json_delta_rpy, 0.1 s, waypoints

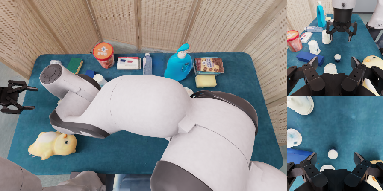R 360 275 136, 1 2 -100, -100 -8 -1, 85. L 356 479 223, 14 -86 -50, -99 -16 0, 76. Camera 153 -11 849, 37 2 -93, 6 -100 0

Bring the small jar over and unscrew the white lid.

{"right": {"position": {"x": 6.4, "y": 33.3, "z": -43.8}, "rotation": {"roll": -1.0, "pitch": 0.4, "yaw": -2.2}}, "left": {"position": {"x": -0.1, "y": -0.1, "z": -0.1}, "rotation": {"roll": 0.6, "pitch": 0.1, "yaw": 0.1}}}
